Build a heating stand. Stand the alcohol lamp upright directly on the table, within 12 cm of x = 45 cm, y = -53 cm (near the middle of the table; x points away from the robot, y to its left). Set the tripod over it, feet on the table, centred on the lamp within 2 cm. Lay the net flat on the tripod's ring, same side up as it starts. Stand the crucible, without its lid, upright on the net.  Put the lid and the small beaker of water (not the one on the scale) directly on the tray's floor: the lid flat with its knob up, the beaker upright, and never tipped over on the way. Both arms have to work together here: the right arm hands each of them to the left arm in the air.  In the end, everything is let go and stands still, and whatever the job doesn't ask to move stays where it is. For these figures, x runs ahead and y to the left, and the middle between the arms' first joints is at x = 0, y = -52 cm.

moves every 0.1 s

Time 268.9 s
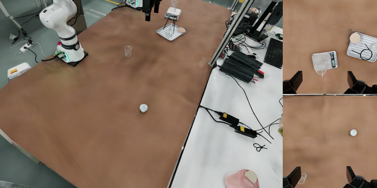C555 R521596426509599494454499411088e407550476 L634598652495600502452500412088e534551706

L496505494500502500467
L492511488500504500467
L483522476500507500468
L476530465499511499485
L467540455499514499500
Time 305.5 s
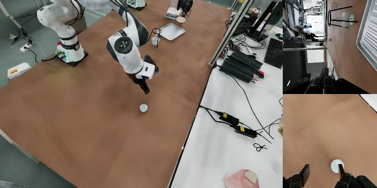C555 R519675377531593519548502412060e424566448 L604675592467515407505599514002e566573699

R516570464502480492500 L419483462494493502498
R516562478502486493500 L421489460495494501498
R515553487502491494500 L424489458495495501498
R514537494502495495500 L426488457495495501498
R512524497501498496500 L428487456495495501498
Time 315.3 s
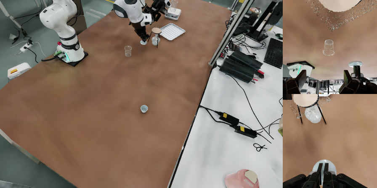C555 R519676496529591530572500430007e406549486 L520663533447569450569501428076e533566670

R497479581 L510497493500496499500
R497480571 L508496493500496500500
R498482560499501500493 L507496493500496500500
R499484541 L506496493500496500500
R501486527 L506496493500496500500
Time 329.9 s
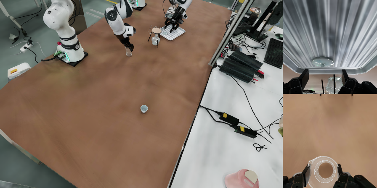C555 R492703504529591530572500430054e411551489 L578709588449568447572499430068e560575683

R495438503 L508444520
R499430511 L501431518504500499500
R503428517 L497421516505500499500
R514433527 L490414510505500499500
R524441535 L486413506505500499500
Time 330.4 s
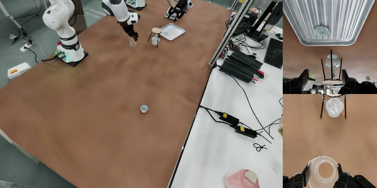C555 R500680510531590531572498431054e394547491 L580680588449566445572498430068e549562691

R534448540 L472426491505500499500
R541452542 L459442476505500500500
R539460536500501503490 L446468459504500501500
R536467530500501504490 L438488447503500502500
R526480520500501504490 L438502439502498502500
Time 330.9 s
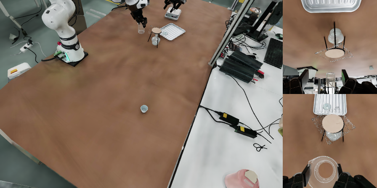C555 R515662525533589531572497431054e392547493 L562658576446565447570499428068e535555693

R518489513500501505490 L442507435501497502500
R509497505500501505490 L445509431500497502514
R502501501499502504490 L448508428500497503514
R498502499499502504490 L450507426499497503513
R496501498498501504490 L451507425499497504500
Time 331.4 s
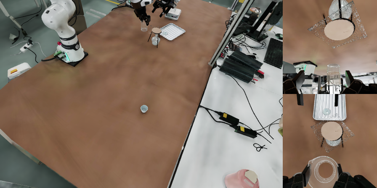C555 R520660528532589532572499431054e396547493 L538658553445564446569499428082e534558684

R496500498498501503490 L459506432499496504500
R496500498498501503490 L466506439499496504500
R496500498498502503490 L479506453500496503500
R496500498498502503490 L488505464500496502500
R496500498498501503490 L498504476500496501500
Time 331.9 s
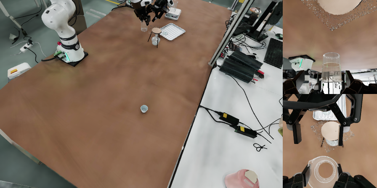C555 R520660528532589532572499431054e396547493 L524659537443561445569500428082e535564675

R496500498498501503490 L503504484501496500500
R496500497498501503490 L505503489501497500500
R496500497498501503490 L505503490501497500500
R496500498498501503490 L504504491501497500500
R496500498498501503490 L504505491501497500500
R496500498498501503490 L504505492501497500500
R496500498498501503490 L504505492501497500500
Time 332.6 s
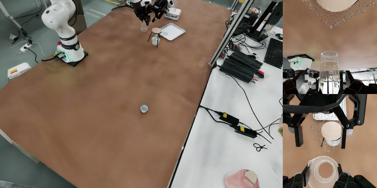C555 R519660528532589532572499431054e396547493 L524659536443561444570499428082e535564674

R496500497498501503490 L504505492501497500500
R496500498499501503490 L504505492501497500500
R497499498 L504505492501497500500
R497499498 L503504492
R498499498 L502503494
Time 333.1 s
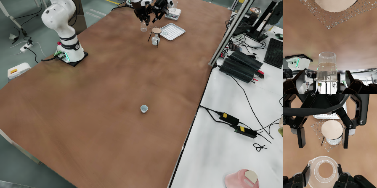C555 R519660528530590531572499431054e396547493 L524659534445561443571500430082e536565673

R498499498 L502502496
R498499499 L502501499
R498499499 L502500500
R497499499 L502500500
R497499499 L502500500
R497499499 L502501501
R497499499 L502501501
R497499499 L502501501
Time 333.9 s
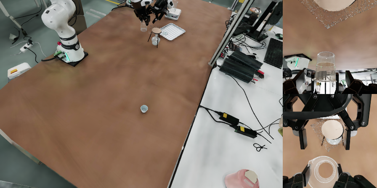C555 R519660528530590531572500431054e396547493 L524660533445561443572500430082e536566673

R498499498 L502501501
R499499498 L502501501
R499499498
R499499498
R499499498
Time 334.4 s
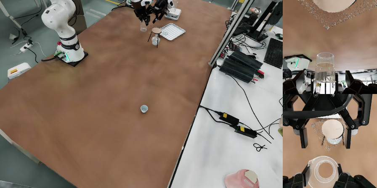C555 R519660528529591531572500430054e396547493 L525660534445561443572500430082e536566673

R499499498
R499499498
R499499498
R499499498 L495506496
R499498499 L490513493
L485519489
L482523486
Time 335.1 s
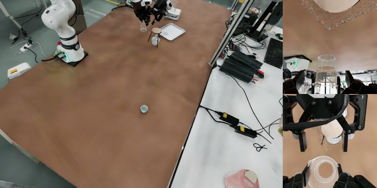C555 R519660527529591530572500430054e396547492 L523663532445561443572501431082e537567671

L481523483
L481521481
L484517482
L487514484
L493509489
